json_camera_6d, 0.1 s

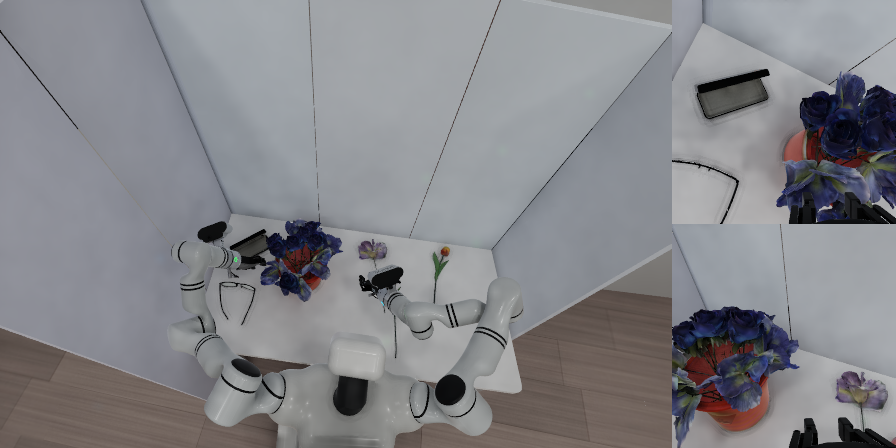R 104 180 1195, -34 -21 92, 93 -25 28, 29. L -262 135 1184, 32 19 93, 92 -29 -26, 36. Camera 1361, 1 -53 -85
{"right": {"position": [0.104, 0.180, 1.195], "rotation": [-0.173, -0.943, -0.284, 0.926, -0.254, 0.280], "gripper": 0.029}, "left": {"position": [-0.262, 0.135, 1.184], "rotation": [-0.222, -0.937, 0.268, 0.922, -0.292, -0.255], "gripper": 0.036}}

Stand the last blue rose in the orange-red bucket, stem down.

{"right": {"position": [0.104, 0.180, 1.195], "rotation": [-0.173, -0.943, -0.283, 0.926, -0.254, 0.281], "gripper": 0.030}, "left": {"position": [-0.268, 0.161, 1.142], "rotation": [-0.218, -0.938, 0.268, 0.924, -0.287, -0.253], "gripper": 0.036}}
